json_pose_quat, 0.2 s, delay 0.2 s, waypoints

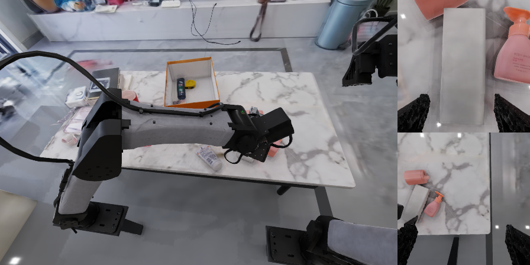R 279 -360 307, 46 -2 -89, -2 -100 1, 94. L 264 -160 54, 47 -19 -86, -36 -93 1, 70. Camera -41 -76 552, 56 15 -81, 14 -99 -8
{"right": {"position": [0.279, -0.360, 0.307], "rotation": [0.006, 0.972, -0.010, 0.236], "gripper": 0.094}, "left": {"position": [0.264, -0.160, 0.054], "rotation": [0.051, 0.949, -0.176, 0.256], "gripper": 0.070}}

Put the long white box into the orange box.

{"left": {"position": [0.268, -0.162, 0.031], "rotation": [0.050, 0.949, -0.181, 0.254], "gripper": 0.071}}
